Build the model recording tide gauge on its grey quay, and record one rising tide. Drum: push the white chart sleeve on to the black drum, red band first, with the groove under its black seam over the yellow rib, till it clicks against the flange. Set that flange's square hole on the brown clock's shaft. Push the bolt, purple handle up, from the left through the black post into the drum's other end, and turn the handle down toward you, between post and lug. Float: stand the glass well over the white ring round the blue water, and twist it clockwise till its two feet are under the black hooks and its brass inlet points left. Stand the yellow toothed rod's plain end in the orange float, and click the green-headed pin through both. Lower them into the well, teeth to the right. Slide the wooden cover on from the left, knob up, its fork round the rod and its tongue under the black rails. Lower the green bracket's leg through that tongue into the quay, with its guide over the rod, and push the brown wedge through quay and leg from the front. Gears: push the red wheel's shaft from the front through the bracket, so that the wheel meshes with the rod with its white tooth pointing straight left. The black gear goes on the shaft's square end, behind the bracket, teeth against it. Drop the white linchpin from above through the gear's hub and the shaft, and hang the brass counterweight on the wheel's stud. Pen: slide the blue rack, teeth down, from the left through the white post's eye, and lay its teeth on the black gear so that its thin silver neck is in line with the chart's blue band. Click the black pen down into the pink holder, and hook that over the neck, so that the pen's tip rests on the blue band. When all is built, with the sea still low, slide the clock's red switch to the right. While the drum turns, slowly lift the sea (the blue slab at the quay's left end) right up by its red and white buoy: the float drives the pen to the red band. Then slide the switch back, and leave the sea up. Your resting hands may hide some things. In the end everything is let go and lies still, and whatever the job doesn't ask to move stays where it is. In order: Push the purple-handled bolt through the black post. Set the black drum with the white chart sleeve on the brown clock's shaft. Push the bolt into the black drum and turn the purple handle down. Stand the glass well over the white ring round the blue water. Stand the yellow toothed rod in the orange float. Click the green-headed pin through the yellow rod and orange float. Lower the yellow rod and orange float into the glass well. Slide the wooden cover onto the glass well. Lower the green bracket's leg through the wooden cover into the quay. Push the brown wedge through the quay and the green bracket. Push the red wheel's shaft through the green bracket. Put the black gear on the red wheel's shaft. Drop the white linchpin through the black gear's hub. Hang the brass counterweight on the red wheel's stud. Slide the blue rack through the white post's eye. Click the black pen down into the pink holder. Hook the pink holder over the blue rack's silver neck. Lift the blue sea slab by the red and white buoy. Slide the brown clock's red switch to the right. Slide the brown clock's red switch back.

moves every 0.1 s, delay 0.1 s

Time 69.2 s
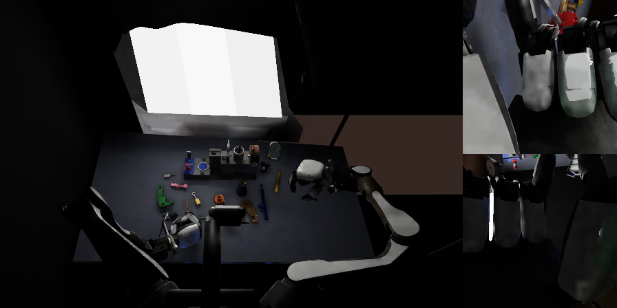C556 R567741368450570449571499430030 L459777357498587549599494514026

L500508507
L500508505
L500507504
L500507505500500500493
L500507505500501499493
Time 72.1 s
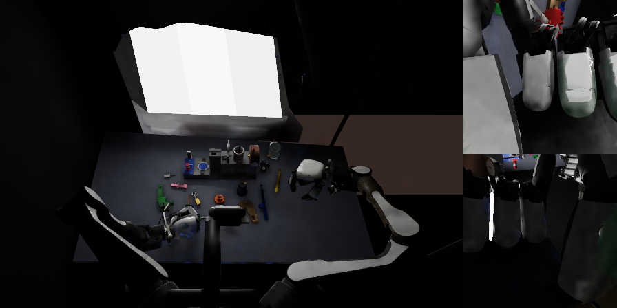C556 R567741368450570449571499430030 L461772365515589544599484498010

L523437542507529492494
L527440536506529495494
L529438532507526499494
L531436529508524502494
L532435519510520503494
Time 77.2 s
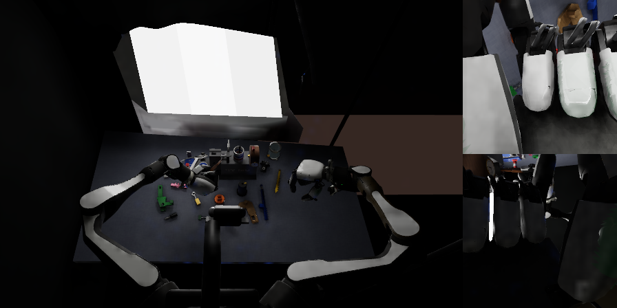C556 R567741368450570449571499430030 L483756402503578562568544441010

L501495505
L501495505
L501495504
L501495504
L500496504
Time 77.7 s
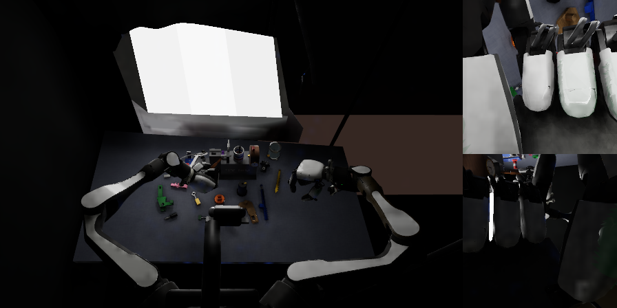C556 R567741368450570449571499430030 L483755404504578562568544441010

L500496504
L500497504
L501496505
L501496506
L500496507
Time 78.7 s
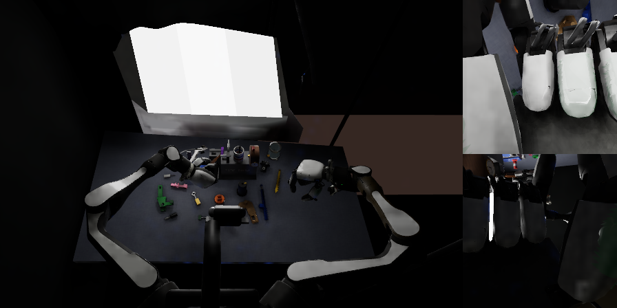C556 R567741368450570449571499430030 L483752409504578562568544441010

L499493504
L498492503500499500494
L499494502
L500493500
L500493498
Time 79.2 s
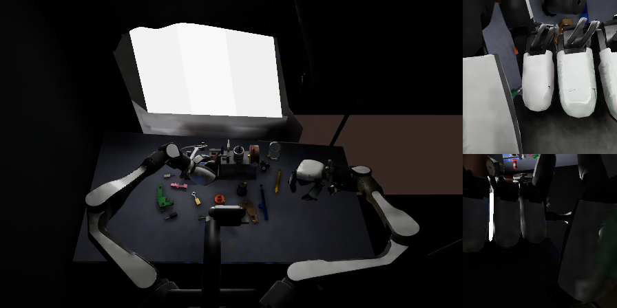C556 R567741368450570449571499430030 L483750410503578562568544442010

L501492497
L502492496
L500492496
L499493496
L499494494
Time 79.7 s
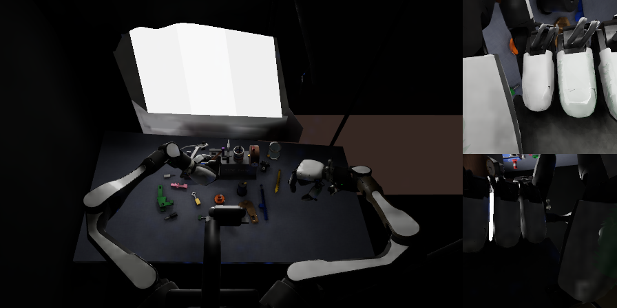C556 R567741368450570449571499430030 L484747409504578562568544441010

L499495494
L500496494
L500497494
L500497494
L499497494
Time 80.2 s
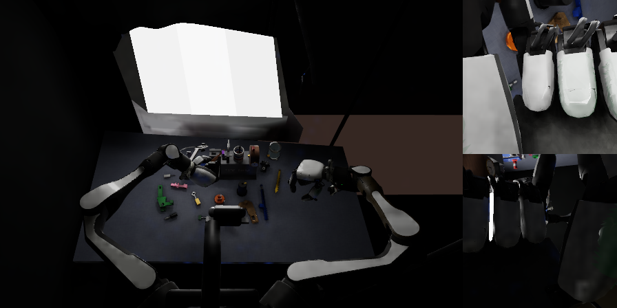C556 R567741368450570449571499430030 L484746406504578562568544441010

L499497497
L499498499
hold
hold
hold
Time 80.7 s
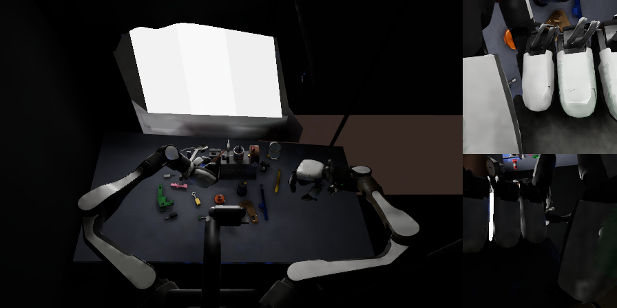C556 R567741368450570449571499430030 L484746405504578562568544441010

hold
L486499498
L472499496499500498495
L464514480494499492495
L462530466489498488495
L458536449486494486495
L457532440486491484495
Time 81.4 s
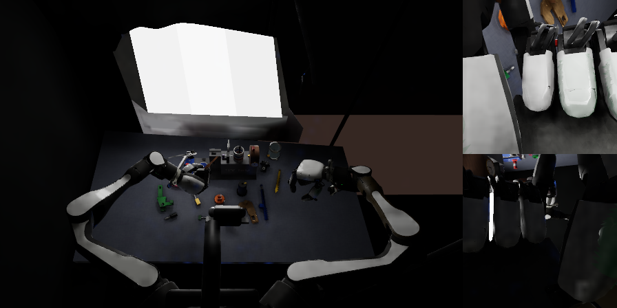C556 R567741368450570449571499430030 L475749396518580557573528438010

L460523442488486485495
L462517448490482488495
L468516457492477491495
L472519463492473494495
L477531466492470498495
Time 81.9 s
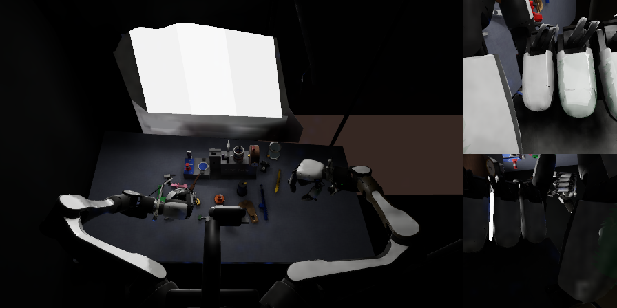C556 R567741368450570449571499430030 L461755375527578556592497460010

L483540465491469500495
L493543466489475500495
L504543467489481498495
L511533476492487497495
L515527481493491496495
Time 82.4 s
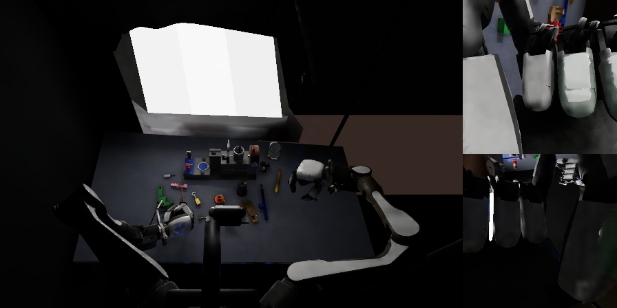C556 R567741368450570449571499430030 L454770365501582557600496504010

L513520487496495497495
L509517491497497498495
L505511494
L502506497
L500503499
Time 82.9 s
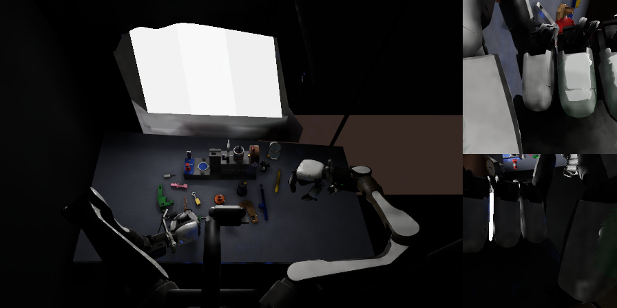C556 R567741368450570449571499430030 L458777361500585552599493511010

hold
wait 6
L500503500
L501505500499501499495
L501505499
L500505500
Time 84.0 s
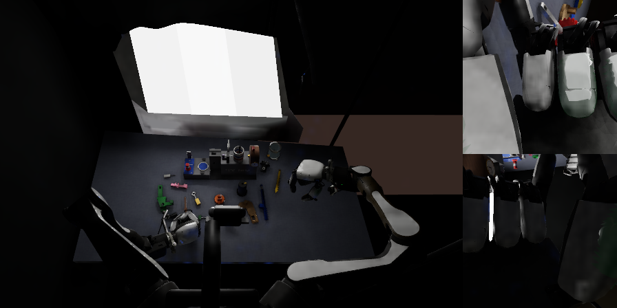C556 R567741368450570449571499430030 L458778361500585552599493511010

L501506500499501499495
L501508500
L501508500
L501505499
L502503499
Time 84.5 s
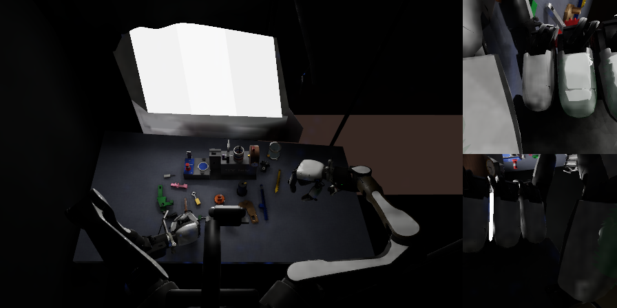C556 R567741368450570449571499430030 L458781361501586551599493510010

L501503500
L501503500
L501503500500501500495
L500503499
L500502499
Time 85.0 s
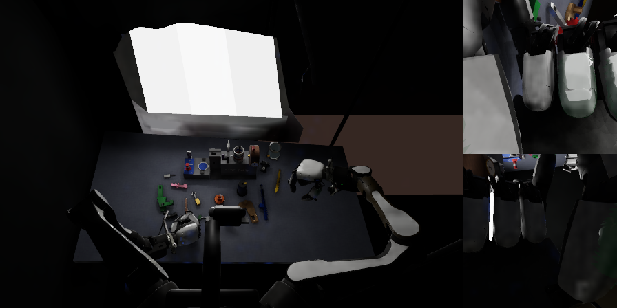C556 R567741368450570449571499430030 L459782361502586552599492509010

hold
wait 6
L500499501500500500514
L500498503
L500498503500500500509
L499498502500500500505
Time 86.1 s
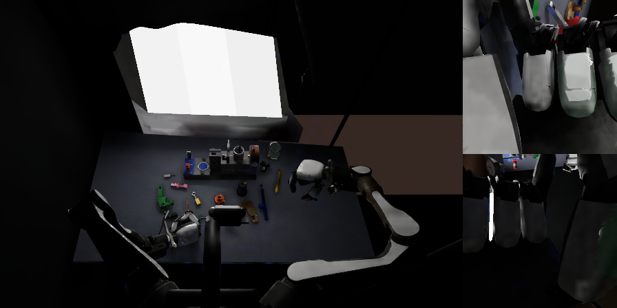C556 R567741368450570449571499430030 L459782361503586552599492508011

L498499502
L498499502
L498499502
L498499502
L499499502
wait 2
L498488492
L497475484500499501500
L519466501499502496540
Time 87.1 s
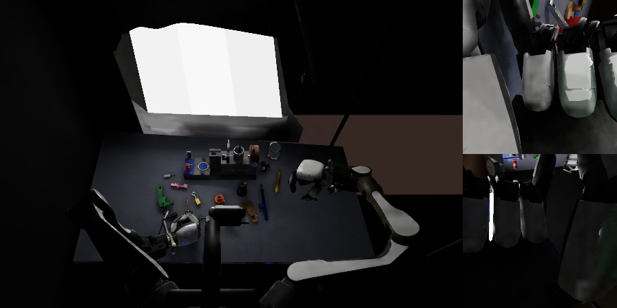C556 R567741368450570449571499430030 L458781359502586550599492510012

L540463522498504490540
L553456540499504489530
L557453545498504489518
L560453548494502491511
L560454550490499493507
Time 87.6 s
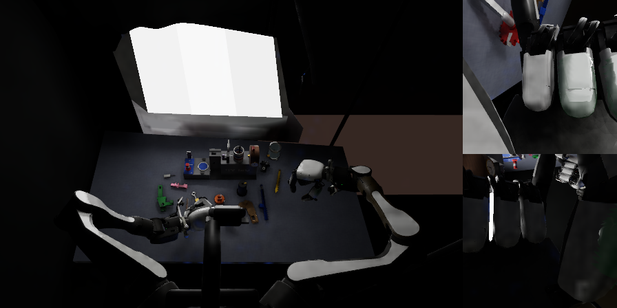C556 R567741368450570449571499430030 L478767369515592536598481507045

L551456555487491497506
L545458557486486499505
L539459554485478498505
L536458554485473499500
L533457549489468497500
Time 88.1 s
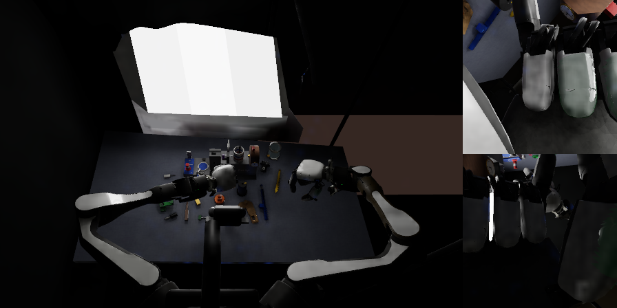C556 R567741368450570449571499430030 L495752392513599506590486542048

L533458541490467495500
L531462532492466493500
L531466526492465490500
L528472522495465490500
L526476520497465489500
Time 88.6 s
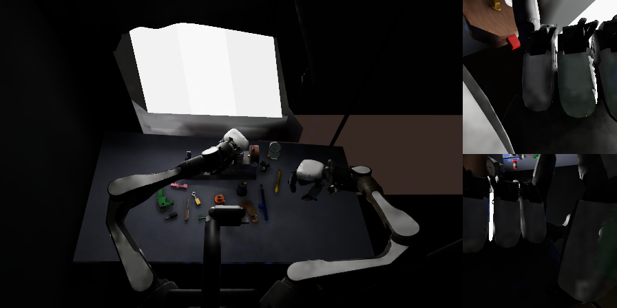C556 R567741368450570449571499430030 L505737409527596496542492591048

L522484517499465489500
L519489515500464489500
L511501513502464491500
L505510512504464493500
L504522508503475497500
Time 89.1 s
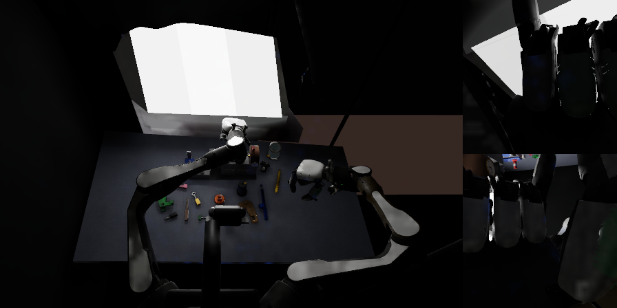C556 R567741368450570449571499430030 L510732418545587520472492596048

L506530505501487500500
L507521501500496500500
L506509499
L504500500
L503497502
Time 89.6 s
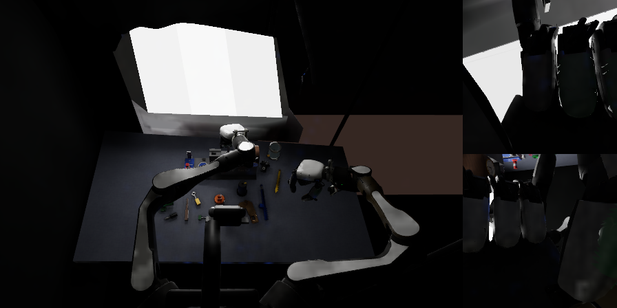C556 R567741368450570449571499430030 L511741419542586529454492588048

L502497502
L502497501
L502498501
hold
hold
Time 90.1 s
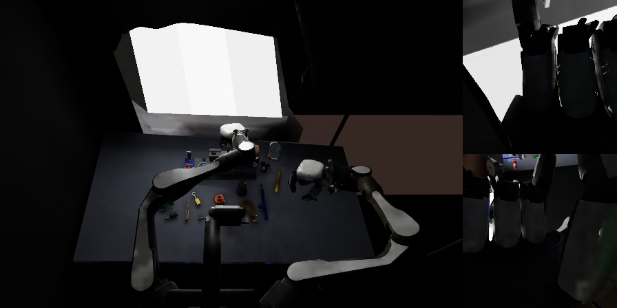C556 R567741368450570449571499430030 L511740420542586530454492588048

hold
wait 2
L502505501
L504510501501501500500
L504511501
L502510500
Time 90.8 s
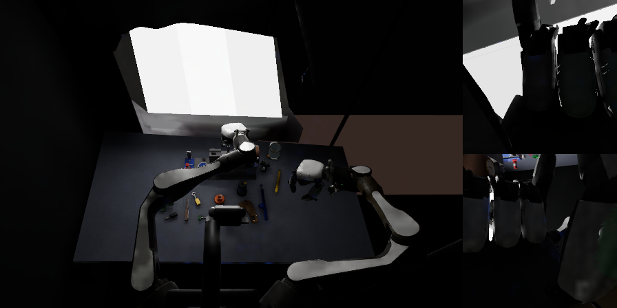C556 R567741368450570449571499430030 L512741421542585531455490589048

L501509500
L501508501
L502509501
L501507500
L501507500500500501496
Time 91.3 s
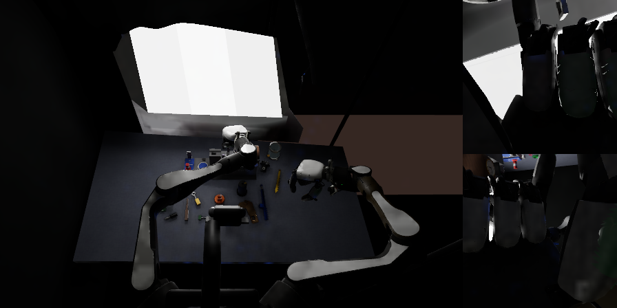C556 R567741368450570449571499430030 L513745421542585530456490589048

L501507501
L501506500500500500492
L500504499499500500493
L499502500
hold
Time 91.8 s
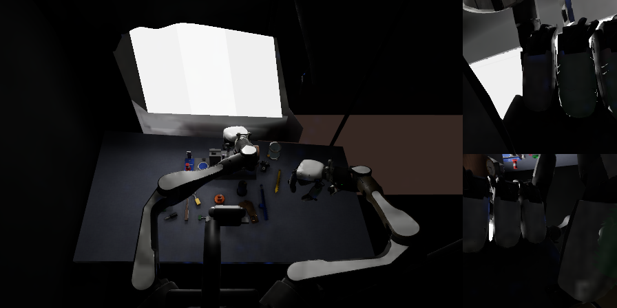C556 R567741368450570449571499430030 L514746421542585530456490589045

hold
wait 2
L500501500500500500486
L500501499500500500486
L500501500500500500490
L499501500500500500490
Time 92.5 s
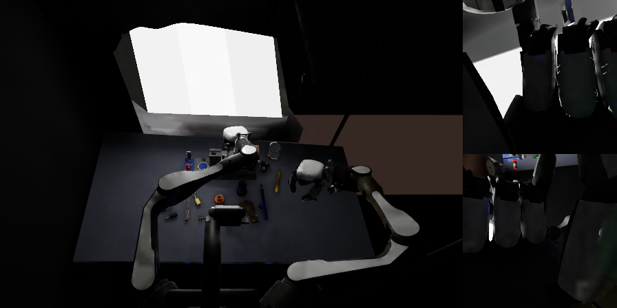C556 R567741368450570449571499430030 L514746421542585530456490589042

L500501500500500500490
L500501500
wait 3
L497485500
L496469501
L503455501502500499490
L509445504505500498490
L517443503509503498490
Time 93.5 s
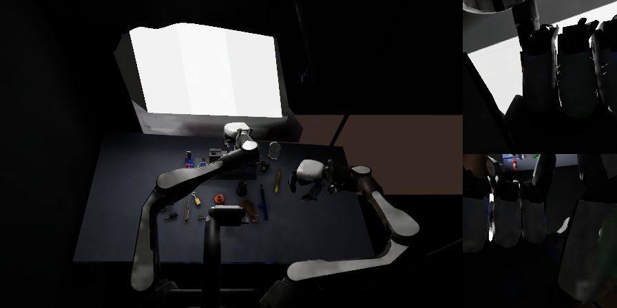C556 R567741368450570449571499430030 L514737421542586530457490590042

L522443503512505499490
L527438499514506499490
L530433496515507498490
L530426494516508498490
L529422492517509498490
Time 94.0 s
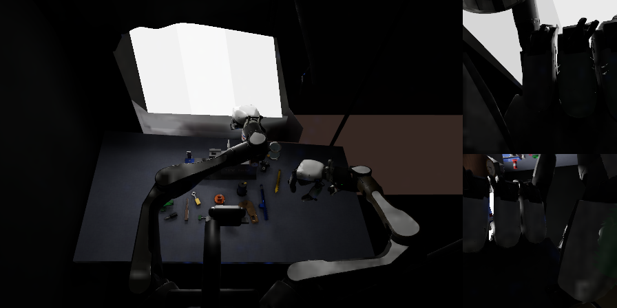C556 R567741368450570449571499430030 L523710422545578543463473589042

L527419488517510498490
L525419484518510498490
L520420482518511498490
L516421480518512500490
L515424474519516502490
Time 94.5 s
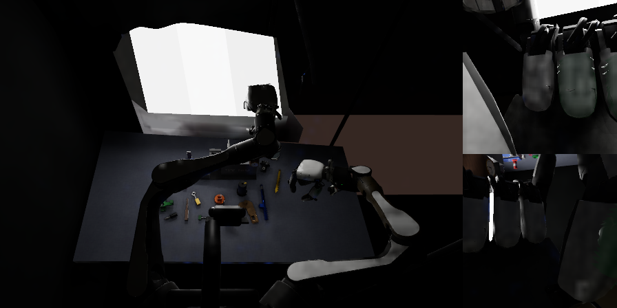C556 R567741368450570449571499430030 L534674416554564555477449583042

L515426469520520505490
L514473473513526511490
L510518481505529516490
L499560493495523515490
L490577502489515512490
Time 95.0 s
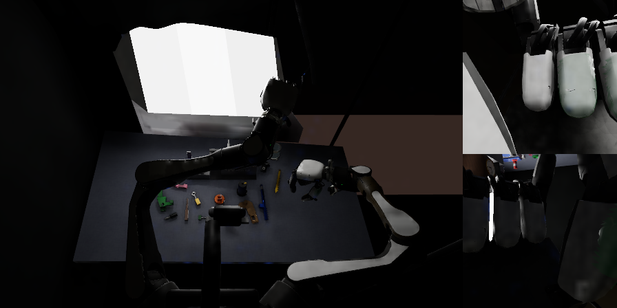C556 R567741368450570449571499430030 L544661402565563542521432570042

L483579505487509510490
L482577503487507508490
L481575499486506507490
L479575497485505507490
L475574495485503506490
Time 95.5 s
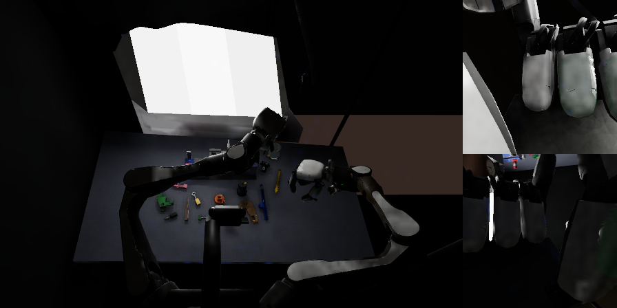C556 R567741368450570449571499430030 L538698401558580515543454578042

L473572493485501506490
L472566492485500506490
L473560491486500505490
L474551490488499504490
L474546490489498503490
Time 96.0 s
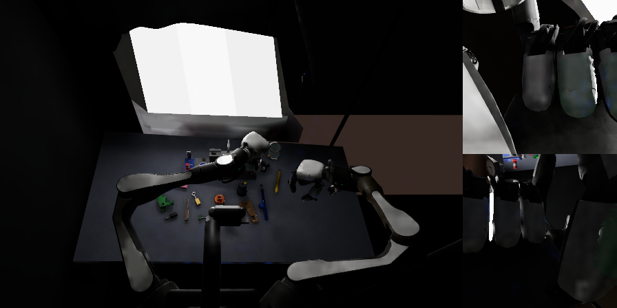C556 R567741368450570449571499430030 L527731397550586492549480585042

L477538491490498503490
L480532492491498502490
L485525494494498502490
L488522497496499502490
L494512499
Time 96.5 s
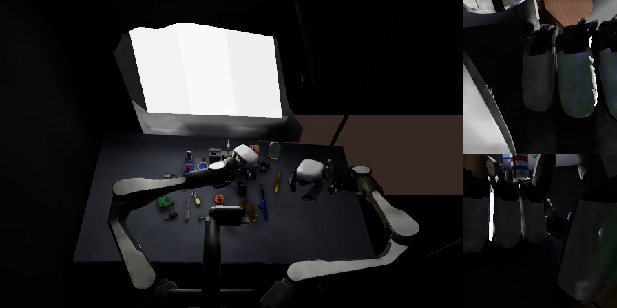C556 R567741368450570449571499430030 L519748393546587481547494588042

L497503501
L499498502
L500497502
L499497502
L500497502
L500498502
L500498501
hold
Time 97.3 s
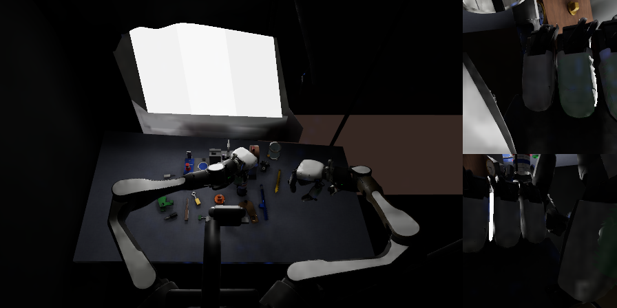C556 R567741368450570449571499430030 L518751392546587479547496588042

hold
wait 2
L502502500502497498490
L504503500504495497490
L501505500504500500490
L498506500501505501490
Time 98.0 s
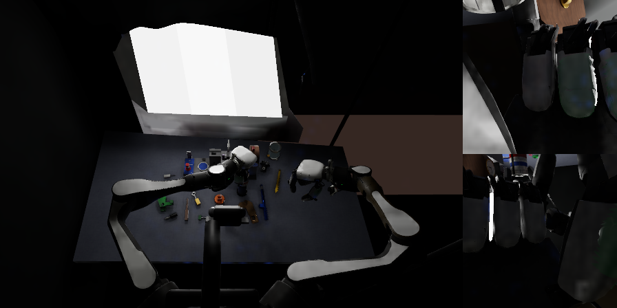C556 R567741368450570449571499430030 L518750394550585485543491590042

L497504500500503500490
L496502500
L498502498500496500490
L503503495499495500490
L504503494500497501490
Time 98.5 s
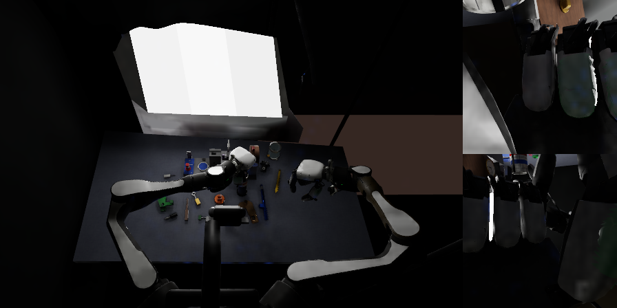C556 R567741368450570449571499430030 L517751394550585485542491590042

L504503497500497501490
L505503498500496500490
L502503501500499500490
L498503502500503501490
L497502502
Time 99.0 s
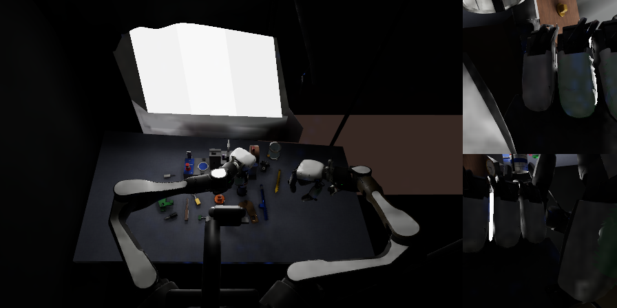C556 R567741368450570449571499430030 L518752394550586488538490592042

L498502500499503500490
L497503499499506500490
L498503497500506500490
L498504496500504500490
L501504497499499501490
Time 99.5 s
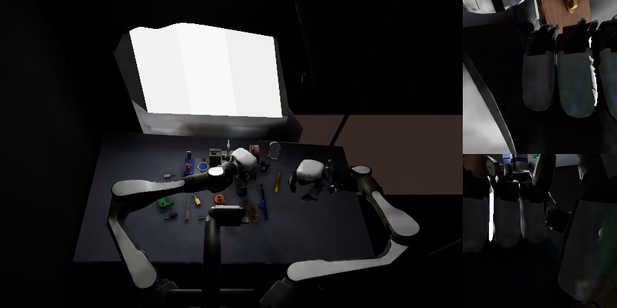C556 R567741368450570449571499430030 L518752393550585484546490588042

L504504499499496501490
L504503501500494500490
L503502501500494500490
L500503499500499501490
L498503498500504501490
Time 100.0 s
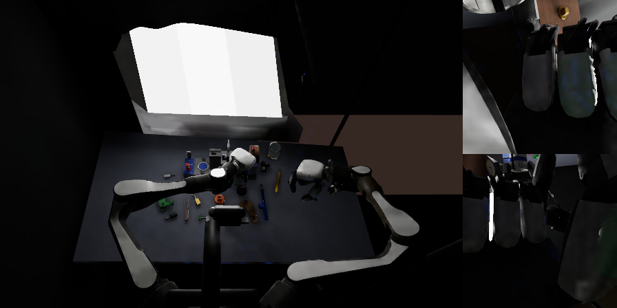C556 R567741368450570449571499430030 L518753394550585487539491592042

L498503499500503501490
L499502499
L499502499
L499502499
hold
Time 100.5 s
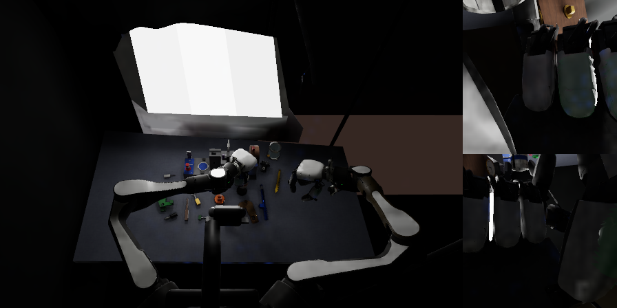C556 R567741368450570449571499430030 L518753393549586486542491590042

hold
L501502499
L503503498500501499490
L503505498
L502507499
L502508499
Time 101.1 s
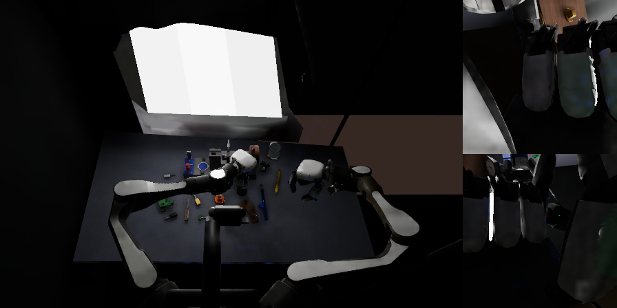C556 R567741368450570449571499430030 L518754393550586486542491590042

L501506500
L500506500
L501507500
L501508500
L501506500
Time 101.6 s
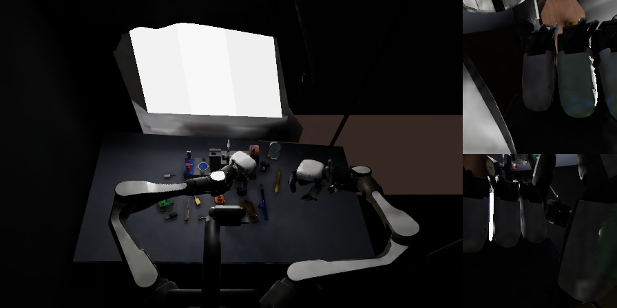C556 R567741368450570449571499430030 L518758393550586486542491590042

L501506500
L501507500
L501508500
L501506500
L501506500
